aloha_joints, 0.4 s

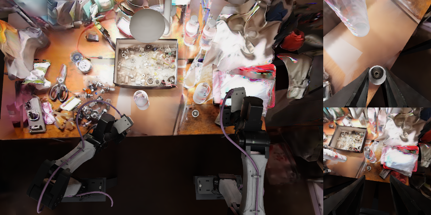R joints -4 68 80 -64 -8 -8, 299 -306 311, 61 10 -78, 13 -99 -2, 52. L joints -29 88 32 0 16 20, 267 112 44, 34 -50 -80, -81 -58 2, 31. Camera 83 -57 1254, 22 0 -97, -2 -100 0
[-0.502, 1.537, 0.556, 0.006, 0.282, 0.352, 0.34, -0.071, 1.195, 1.401, -1.119, -0.144, -0.147, 0.58]

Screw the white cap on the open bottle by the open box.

[-0.420, 1.395, 0.690, -0.274, 0.420, 0.386, 0.00, 0.066, 1.093, 1.215, -0.704, -0.188, -0.085, 0.58]
